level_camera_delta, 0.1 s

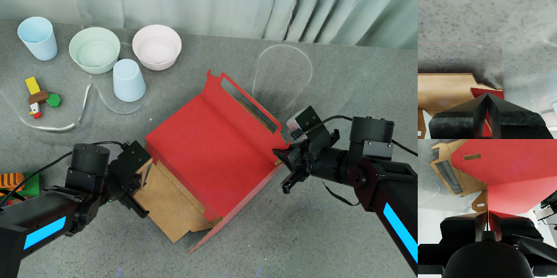R 194 688 281, -60 66 45, -70 -18 -69, 3. L -85 814 260, 45 78 44, -69 0 72, 0. Camera 853, 8 91 40, 100 -8 0

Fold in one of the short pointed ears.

R500500500500500500497 L518495500501499498500
